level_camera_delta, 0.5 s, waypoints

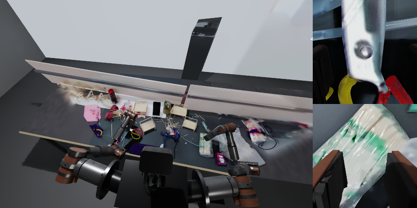R 511 1116 535, 3 96 28, 84 -18 51, 27. L -228 1229 659, -1 100 0, 50 1 87, 47. Camera 1259, 2 78 63, 100 -3 0

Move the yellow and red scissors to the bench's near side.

R501500500500501500499 L500506500500500500499
